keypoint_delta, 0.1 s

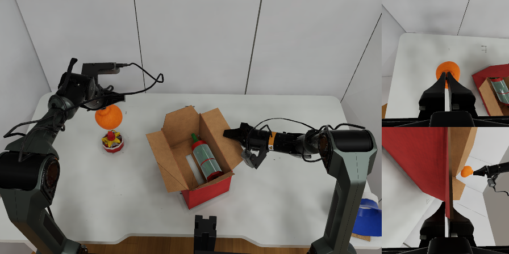R 116 843 629, -87 28 40, -37 -92 -16, 3. L -266 744 670, -2 85 52, 100 0 5, 4. Camera 980, 0 79 62, 100 0 0

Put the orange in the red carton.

R500500500498496499502504501 L529492475499498504508498505
